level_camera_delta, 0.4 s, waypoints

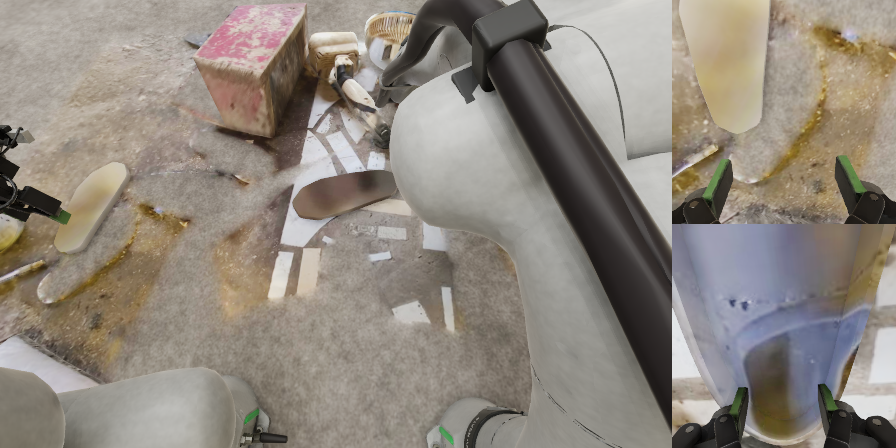R 227 666 543, 0 100 3, -17 3 -98, 62. L -597 557 300, 8 100 2, 99 -7 -12, 90. Camera 700, -4 90 44, 100 4 0

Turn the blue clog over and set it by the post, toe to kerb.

R503517502497499501466 L459533495497496508499
